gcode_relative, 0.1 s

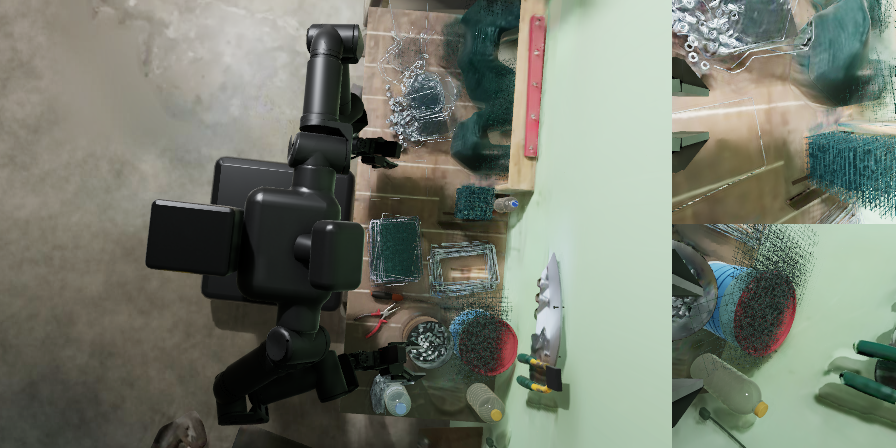R 342 -291 283, 89 0 -46, 16 -93 32, 67. L 222 287 103, 67 -5 -74, -7 -100 1, 30. Camera 47 57 2085, 1 0 -100, 99 11 1

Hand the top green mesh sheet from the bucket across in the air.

T1 G91 G1 X0.0 Y1.0 Z-3.1 A-6.2 B-2.3 C2.0 S55.1
T2 G91 G1 X0.0 Y0.0 Z0.0 A0.0 B0.0 C0.0 S30.1
